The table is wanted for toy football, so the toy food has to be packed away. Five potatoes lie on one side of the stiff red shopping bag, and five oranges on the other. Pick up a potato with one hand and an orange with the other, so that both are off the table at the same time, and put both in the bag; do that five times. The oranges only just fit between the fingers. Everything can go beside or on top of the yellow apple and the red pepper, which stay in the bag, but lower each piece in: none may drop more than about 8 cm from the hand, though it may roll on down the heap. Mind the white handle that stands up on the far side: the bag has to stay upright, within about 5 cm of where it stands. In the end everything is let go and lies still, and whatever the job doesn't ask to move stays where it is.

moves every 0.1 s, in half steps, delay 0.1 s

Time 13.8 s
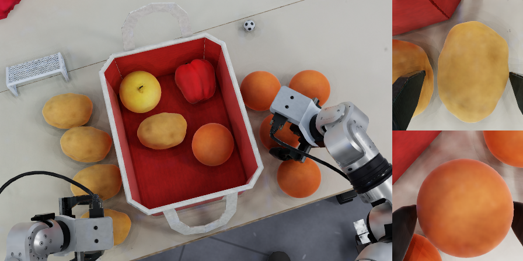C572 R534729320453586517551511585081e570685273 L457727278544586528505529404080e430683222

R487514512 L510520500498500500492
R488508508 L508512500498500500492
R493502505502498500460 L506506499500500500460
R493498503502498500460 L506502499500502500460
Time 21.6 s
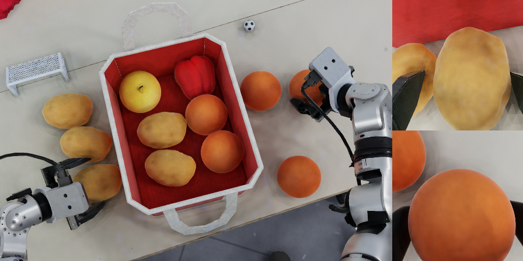C572 R549728346451572549573504568081e563684279 L453727299565556551530543415078e433690235

R494508499498498498460 L508508502498502502460
R490502498500496498460 L506504499498504502460
R490496500500496498460 L506500499500504502460
R490492500500496500460 L506496499500504502460
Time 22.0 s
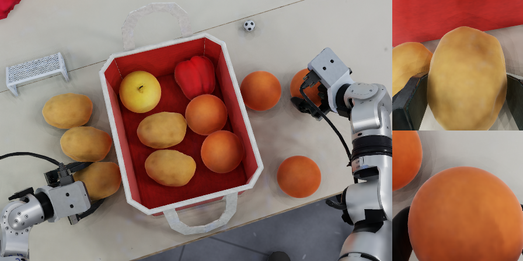C572 R548729346451573549573503568073e562683280 L453727299564557551530543415063e433690235

R493464492499490504460 L500470502500502500460
R490434488500482508490 L493446505500500498490
R469400475505470515490 L483408523504498493490
R445384462506464522490 L479388541506496489490
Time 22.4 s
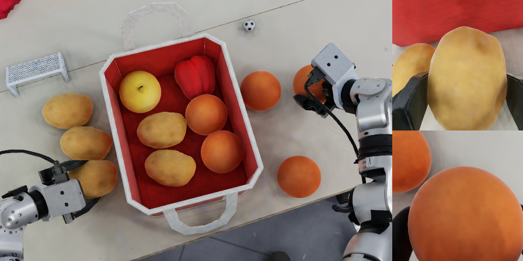C572 R548720344446571545568505573073e565682279 L451720300564557552531543415063e432686236

R417382448507460526490 L487382561507492487490
R403388438507460526490 L496390569503490488490
R387410427504460528490 L526412577497490493490
R382422422502462527490 L554434581491492496490
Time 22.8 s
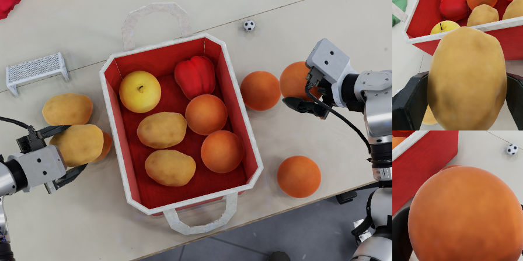C572 R534702335428561533548509587073e569680277 L450697313565548559538546420063e433681244

R377446416497462524490 L581474579483492504490
R373462414493464521490 L598494578482492508490
R374486412488464516490 L606524568477490513490
R376500410485464513490 L609538562476492515490
